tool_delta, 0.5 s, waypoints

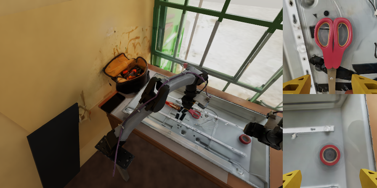R 545 581 266, 34 81 47, 82 -1 -57, 66. L 305 649 482, 23 96 -14, -67 6 -74, 45. Camera 722, 0 75 66, 100 0 0

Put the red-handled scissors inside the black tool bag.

R500500500500500500501 L494501543497501501501
